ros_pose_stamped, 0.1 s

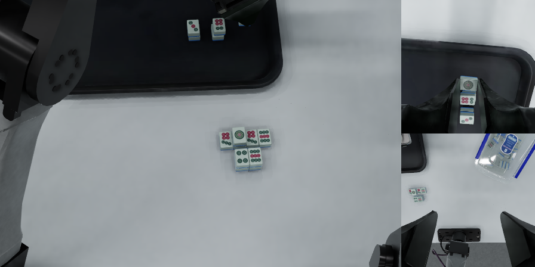R 271 -275 314, 49 0 -87, -1 -100 0, 87. L 395 -76 57, 9 -55 -83, -99 -13 -2, 24. Camera -114 -1 717, 43 -1 -90, 0 -100 1
right_pose: {position: {x: 0.2711, y: -0.2751, z: 0.3137}, orientation: {x: 0.968, y: -0.005, z: 0.251, w: 0.000}}
right_gripper: {position: 0.0870}
left_pose: {position: {x: 0.3948, y: -0.0759, z: 0.0568}, orientation: {x: 0.716, y: -0.634, z: 0.228, w: 0.186}}
left_gripper: {position: 0.0236}

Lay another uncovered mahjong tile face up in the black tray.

right_pose: {position: {x: 0.2709, y: -0.2750, z: 0.3138}, orientation: {x: 0.968, y: -0.005, z: 0.251, w: 0.000}}
left_pose: {position: {x: 0.3940, y: -0.0736, z: 0.0445}, orientation: {x: 0.702, y: -0.649, z: 0.216, w: 0.200}}
left_gripper: {position: 0.0134}
